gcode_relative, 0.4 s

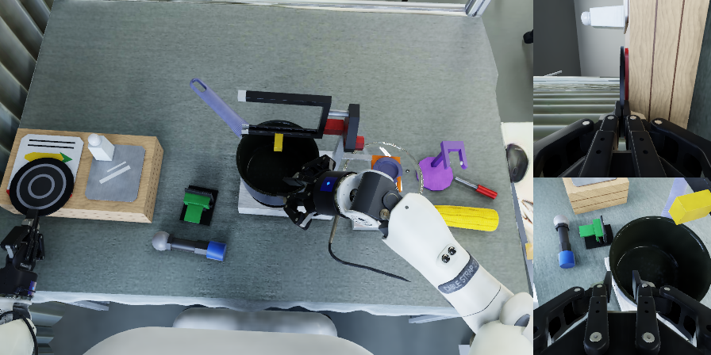R 400 -64 198, 31 58 -76, 92 -39 8, 29. L 362 458 87, 100 -3 0, 0 1 -100, 5. Camera 122 -36 988, 36 1 -93, 4 -100 0

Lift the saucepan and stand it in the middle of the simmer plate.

T1 G91 G1 X-0.9 Y25.1 Z-3.5 A-2.3 B3.0 C6.5 S28.0
T2 G91 G1 X0.0 Y0.8 Z0.2 A0.0 B0.0 C0.0 S0.0
